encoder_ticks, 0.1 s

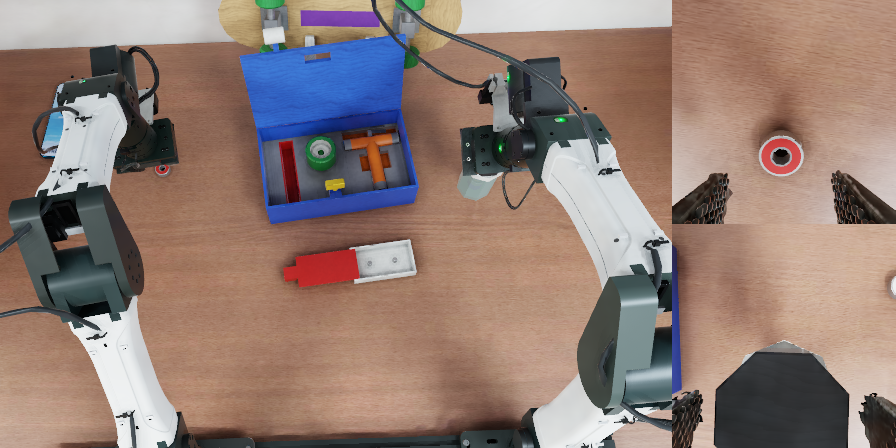R joints 3 103 79 -40 -1 0, 435 -224 130, 45 3 -89, 6 -100 -1, 76. L joints 8 135 111 -58 0 -1, 486 324 45, 17 2 -99, 15 -99 0, 51. Camera 23 20 891, 37 0 -93, -3 -100 -1
2081,3215,2948,1594,2037,2048,76,2142,3579,3313,1391,2045,2040,51

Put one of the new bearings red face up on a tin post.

2079,3203,3000,1555,2034,2047,76,2140,3610,3319,1395,2042,2039,51
